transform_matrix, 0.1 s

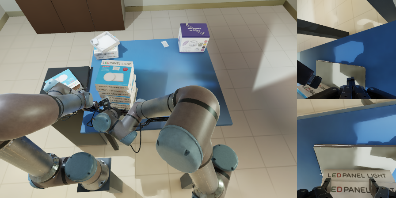R 341 178 74, 63 -10 -77, 16 99 0, 71. L 349 297 56, -10 -63 -77, 13 76 -64, 0. Camera -161 21 974, 53 -2 -85, -6 -100 -1
right matrix: -0.762 0.157 0.628 0.341 0.121 0.988 -0.101 0.178 -0.636 -0.001 -0.771 0.074; gripper: 0.071
left matrix: -0.987 0.125 -0.098 0.349 0.159 0.759 -0.632 0.297 -0.005 -0.639 -0.769 0.056; gripper: 0.000

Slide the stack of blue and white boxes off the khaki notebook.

right matrix: -0.762 0.158 0.628 0.345 0.122 0.987 -0.100 0.185 -0.636 0.001 -0.772 0.060
left matrix: -0.987 0.124 -0.099 0.348 0.159 0.758 -0.632 0.291 -0.004 -0.640 -0.768 0.049
